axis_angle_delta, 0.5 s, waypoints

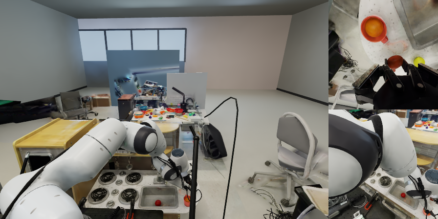R 619 -412 65, 32 -19 -93, 50 87 0, 43. Camera -281 -329 884, 95 7 -30, 8 -100 0

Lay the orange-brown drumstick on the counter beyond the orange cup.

position: 0.0 0.0 -3.3; rotation: -0.18 -0.97 0.14 0.1; gripper: 0.3
